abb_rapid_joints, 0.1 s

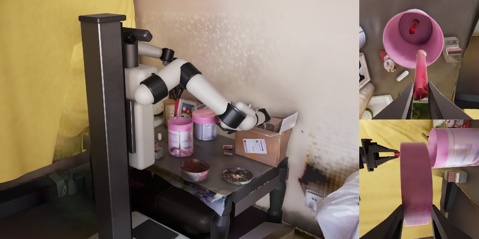R joints -21 56 -26 -93 106 68 -36, 409 -125 259, 9 99 -13, -1 -13 -99, 32. L joints -80 49 -77 -106 10 47 -67, 438 153 304, 0 1 -100, -100 0 0, 17. Camera -1063 -1122 905, 72 60 -34, 64 -77 0
T_ROB_R: MoveAbsJ [-20.9,56.0,-25.9,-92.6,105.9,68.5,-35.7], vmax, fine, tool0;
T_ROB_R: g_MoveTo 32.2;
T_ROB_L: MoveAbsJ [-80.2,48.6,-77.3,-106.2,9.8,46.7,-67.3], vmax, fine, tool0;
T_ROB_L: g_MoveTo 17.0;

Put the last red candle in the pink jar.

T_ROB_R: MoveAbsJ [-21.0,55.8,-25.8,-92.5,106.1,68.6,-35.9], vmax, fine, tool0;
T_ROB_R: g_MoveTo 0.0;
T_ROB_L: MoveAbsJ [-80.0,48.4,-76.5,-104.4,9.3,44.8,-68.4], vmax, fine, tool0;
T_ROB_L: g_MoveTo 0.0;
